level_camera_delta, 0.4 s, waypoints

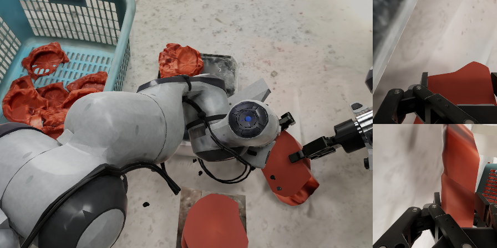R 281 891 364, -82 53 -21, -47 -84 -26, 48. L 222 895 438, 32 88 34, 84 -43 33, 81. Camera 954, 0 89 46, 100 0 0

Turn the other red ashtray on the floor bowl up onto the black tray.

R500502500499501500482 L500500500500500500490
